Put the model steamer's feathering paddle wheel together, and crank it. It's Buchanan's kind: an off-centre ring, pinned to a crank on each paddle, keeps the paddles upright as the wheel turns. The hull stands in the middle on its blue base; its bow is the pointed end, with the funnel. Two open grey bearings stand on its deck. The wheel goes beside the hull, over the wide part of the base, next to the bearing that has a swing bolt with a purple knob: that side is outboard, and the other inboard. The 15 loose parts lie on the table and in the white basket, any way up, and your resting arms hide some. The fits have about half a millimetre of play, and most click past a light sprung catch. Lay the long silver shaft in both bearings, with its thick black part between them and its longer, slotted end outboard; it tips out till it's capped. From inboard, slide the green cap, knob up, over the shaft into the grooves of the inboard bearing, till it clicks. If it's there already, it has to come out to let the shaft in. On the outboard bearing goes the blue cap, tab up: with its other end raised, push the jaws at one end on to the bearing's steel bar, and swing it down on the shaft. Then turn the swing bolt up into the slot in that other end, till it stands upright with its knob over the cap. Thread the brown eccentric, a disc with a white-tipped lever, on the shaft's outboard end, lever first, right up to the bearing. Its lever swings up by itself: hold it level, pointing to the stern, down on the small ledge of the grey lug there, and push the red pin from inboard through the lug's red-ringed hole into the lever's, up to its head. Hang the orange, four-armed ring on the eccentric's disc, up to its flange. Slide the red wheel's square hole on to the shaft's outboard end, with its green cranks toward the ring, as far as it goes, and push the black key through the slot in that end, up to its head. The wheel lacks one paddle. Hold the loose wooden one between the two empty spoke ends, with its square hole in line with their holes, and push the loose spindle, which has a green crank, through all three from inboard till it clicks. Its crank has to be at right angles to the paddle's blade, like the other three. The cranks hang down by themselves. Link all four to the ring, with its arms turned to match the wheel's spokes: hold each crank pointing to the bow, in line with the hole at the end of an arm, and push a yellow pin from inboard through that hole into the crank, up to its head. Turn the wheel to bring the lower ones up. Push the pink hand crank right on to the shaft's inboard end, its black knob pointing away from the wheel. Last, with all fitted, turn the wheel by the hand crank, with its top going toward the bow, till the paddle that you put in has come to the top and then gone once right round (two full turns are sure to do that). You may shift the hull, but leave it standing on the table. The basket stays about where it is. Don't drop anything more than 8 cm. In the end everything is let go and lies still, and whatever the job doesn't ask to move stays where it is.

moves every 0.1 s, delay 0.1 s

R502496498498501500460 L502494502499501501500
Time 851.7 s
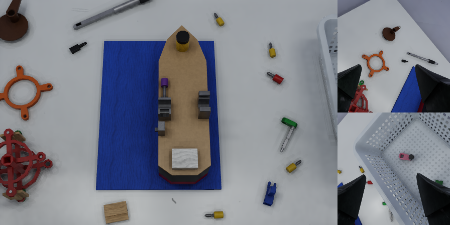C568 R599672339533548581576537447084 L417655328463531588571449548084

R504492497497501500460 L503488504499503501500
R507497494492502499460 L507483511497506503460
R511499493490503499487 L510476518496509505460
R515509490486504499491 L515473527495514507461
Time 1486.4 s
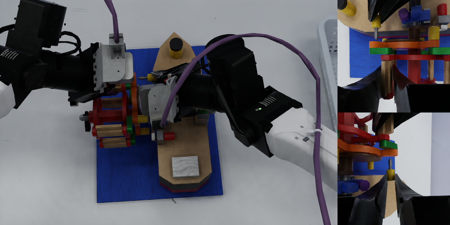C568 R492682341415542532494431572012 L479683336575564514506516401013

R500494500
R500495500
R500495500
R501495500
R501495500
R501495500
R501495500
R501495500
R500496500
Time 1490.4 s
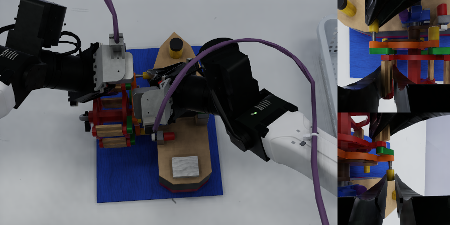C568 R490680341416541535494428569012 L479683336575564514506516401013

hold
hold
hold
hold
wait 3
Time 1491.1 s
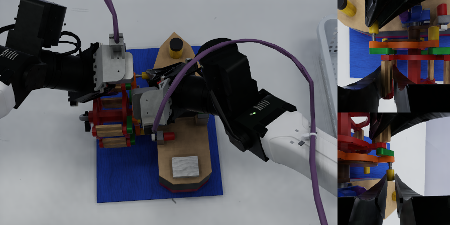C568 R489680341415540535494427569012 L479683336575564514506516401013

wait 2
R501500502499500501490
R501500502498500502490
R499500501499499502490
R496500499
R495500499
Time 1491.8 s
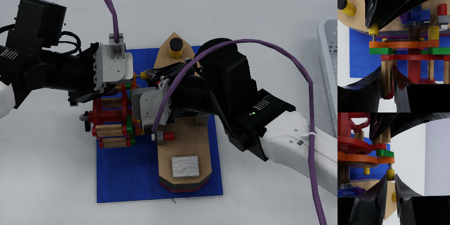C568 R489680341415540534494427568012 L479683336575564514506516401013

R496500499500500501490
R496500500
R496500500501501500490
R495500500
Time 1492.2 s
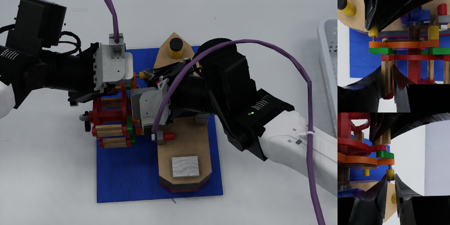C568 R488681341414539534494427568012 L479683336575564514506516401013

R495500500
R496500500501501500490 L500499500500500500514
R496500500 L500499501500500500511
R496500500 L500499500500500500510
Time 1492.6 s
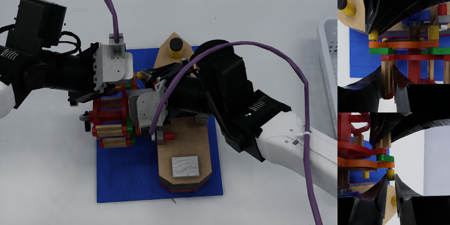C568 R487681341414538534494426567012 L479682336575564515506516401018

R496500500501501500490
R497500501 L499502496
L499502496
L499502496
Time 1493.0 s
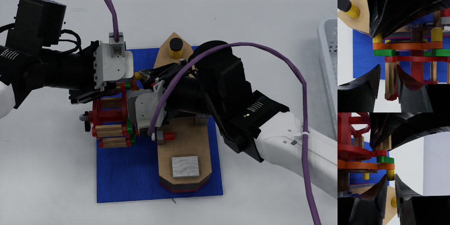C568 R486681341414538534494426567012 L480682337576563516506518402024

L499502496
L499502496
L499502496
L499502496
L499502496
L499502496
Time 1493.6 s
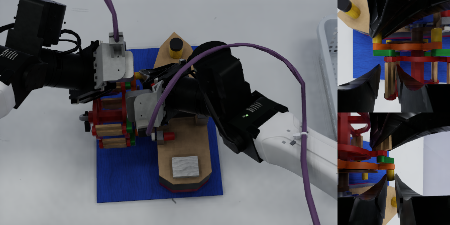C568 R486681341415538535494426567012 L480682337576563516506518402024

L499502496
L499501497
R499498499
R499498499
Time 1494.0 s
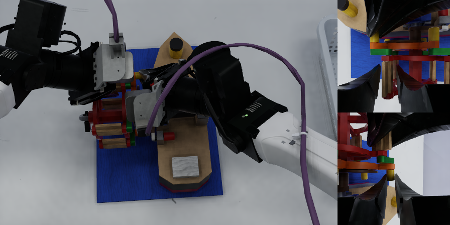C568 R486681341415538535494426567012 L479682336575564515506516401024

R499498499
R499498499
R499498499500500501514
R499498499500500501514
R499498499500500501513
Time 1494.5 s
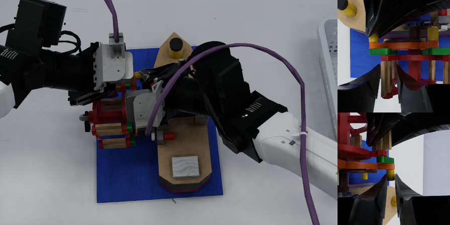C568 R486680341414538535494425566018 L479682336575564515506516401024

R503503500
R507507501498501498500
R507507501498501498500
R506507501498501498500
R514505500497501498500
R522503499498501498500
R529499498498501498500
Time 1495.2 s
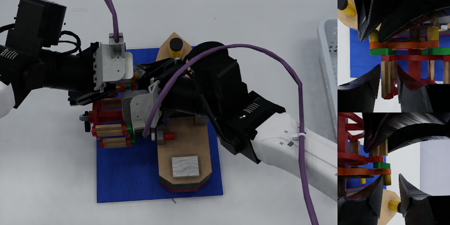C568 R484679341414536535495424565025 L479682336575564515506516401024

R535495496498501498500
R540492495498502497500
R542489494498502497500
R545490495497503497500
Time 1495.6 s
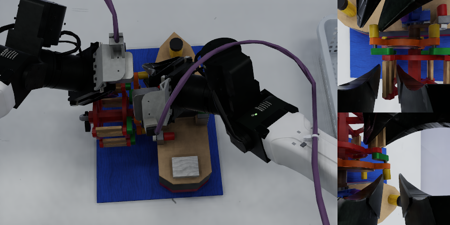C568 R490676340413536534495425566025 L479682336575564515506516401024

R549493496496505498500
R554505492490506497516 L501500500
R557516489484507496516 L502500501
R552521488482507496513 L503501500
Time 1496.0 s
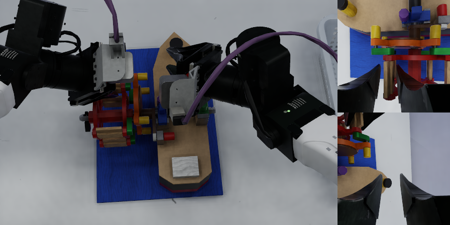C568 R500668343414532540501423564035 L479682336575564515506516401024

R552523488480508497500 L503501501
R552525487478509498500 L504501500
R554527487477509498500 L504501501
R556526487476510499500 L505501501
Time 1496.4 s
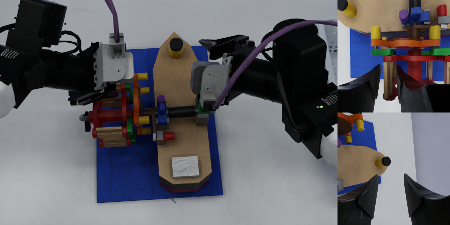C568 R514667345418536545507429570041 L480682336575564514505516401024

R555525486476510500500 L505501501
R553523485476510501500 L505501502
R552519486477511501500 L504502502
R551516487478511502500 L504502503
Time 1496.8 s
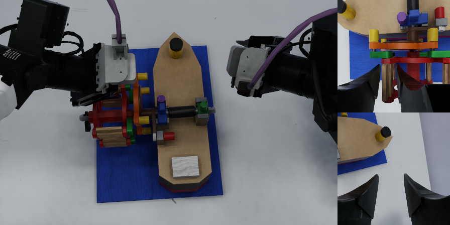C568 R530671347424542549517440578041 L481682336575564514504516401024

R549511489479510503500 L504502503
R549509490480510504500 L504502504
R548511490480510505500 L504502504
R546516489479510505500 L505502505
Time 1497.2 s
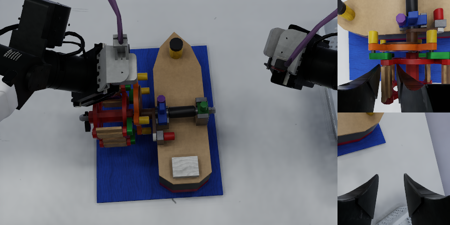C568 R546671350430546554529449581041 L481682335576564513504515401024

R545522489478510505500 L505502505
R544524489478510505500 L505502505
R544523489479510506500 L505502506
R530519486483507505500 L505502506
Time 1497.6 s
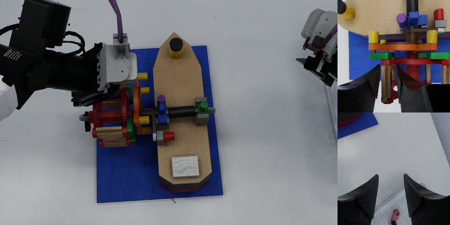C568 R561672352436551558541459581041 L481682335575564514505515401024

R530519486484507506500 L506502506
R530520486484507506500 L506502506
R536520489483509507500 L506502505
R541524489482511507500 L506502506
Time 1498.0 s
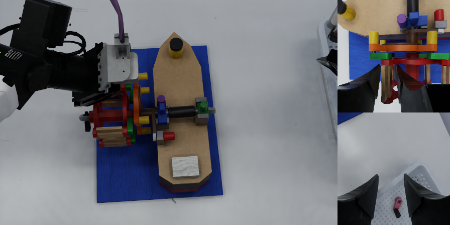C568 R572675354441554560551467580041 L481682335575565514505515401024

R540527487482511507500 L506503506
R531525485483509507500 L506503506
R531527485483510507500 L506503506
R532528486483511507500 L506503506
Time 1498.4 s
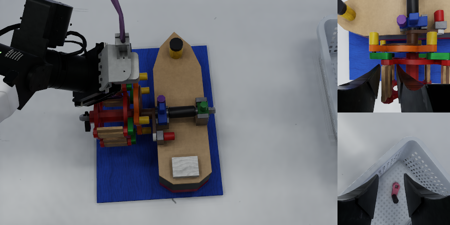C568 R585679355447558562561476575041 L481682335575565514505515401024

R524524485485509507500 L506503506
R525528485484510507500 L503502506
R525530484483511507500 L499502506
R526534485483512506500 L496501505
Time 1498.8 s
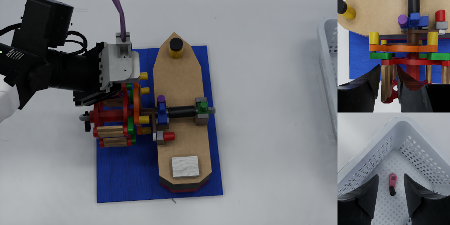C568 R594684356450561562568482572042 L481682336575565515506515401024

R527538485482513506500 L493501503
R521539485483512506500 L494501502
R517537488485511506500 L493501502
R510534490488509505500 L493501502
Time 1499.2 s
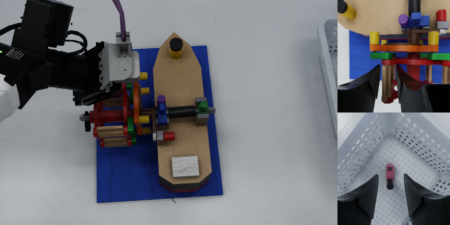C568 R601693356454566560575491566042 L481682336574565515506515401024

R506530492491507504500 L494501501
R503525491492505504500 L495502500
R499525488492504504500 L496501499
R496526486491503504500 L496501499
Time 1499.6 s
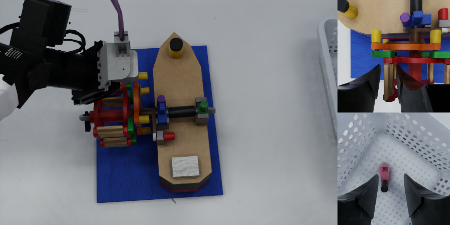C568 R604698359457567561578493563042 L481682337574565515507516401024

R495526484491503505500 L496502499
R494526482491503505500 L496502499
R492528481490502505500 L496501499
R491528481490502505500 L496502499
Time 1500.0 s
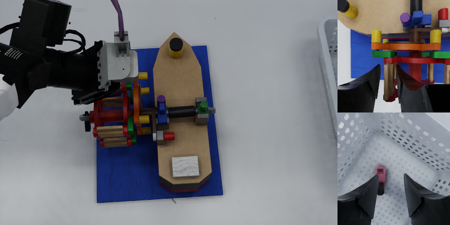C568 R605700360459566562579492561042 L481682337574565515507516401024

R491526481490501505500 L496501499
R491525480490501505500 L496502499
R491524480490501505500 L496502499
R491523479490501505500 L496501499
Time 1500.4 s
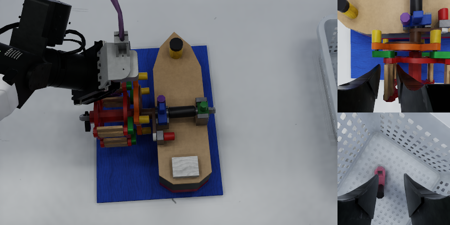C568 R605702361459567562579492561042 L481682337574565515507516401024

R491522479490501505500 L496502499
R491521478490501506500 L496502499
R492521477490502506500 L496502499
R492521477490502506500 L496502499
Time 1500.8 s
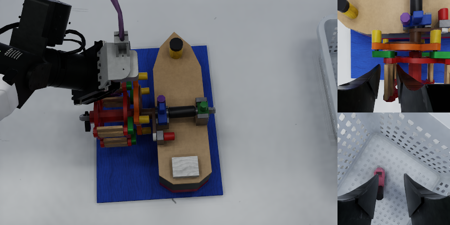C568 R605703362459566562579491561042 L481682337574565515507516401024

R492521477490501506500 L496502499
R492519477490501505500 L496502499
R492519478490501505500 L497502498
R493519478490501505500 L498502498
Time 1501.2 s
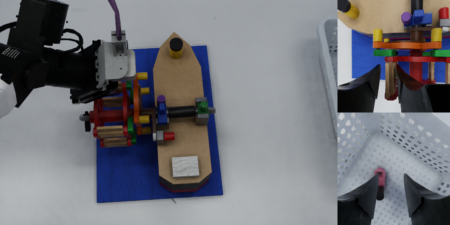C568 R604703362459566562579492561042 L480681337575564515506516402024

R492519478490501505500 L498503498
R492519478490501505500 L498503498
R492519478490501505500 L498503498
R492519478490501505500 L498503498
R492519478490501505500 L498503498
